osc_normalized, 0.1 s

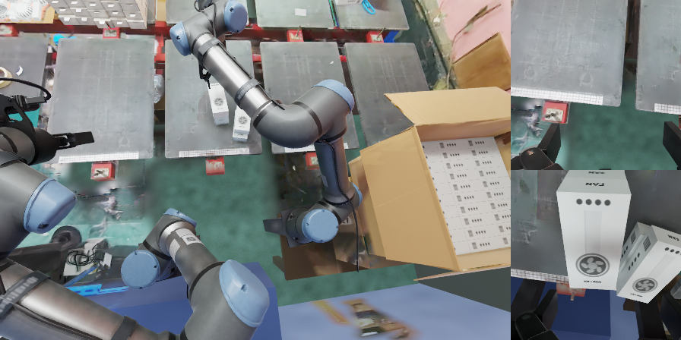R 622 -61 192, -46 0 -89, 2 -100 -1, 88. L 373 363 409, 45 -2 -89, 0 -100 2, 88. Camera 79 3 986, 21 -15 -97, -22 -97 11

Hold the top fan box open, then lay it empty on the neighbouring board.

[0.004, 0.012, -0.023, -0.002, 0.009, -0.006, -1.00, 0.000, 0.000, 0.000, 0.000, 0.000, 0.000, -1.00]
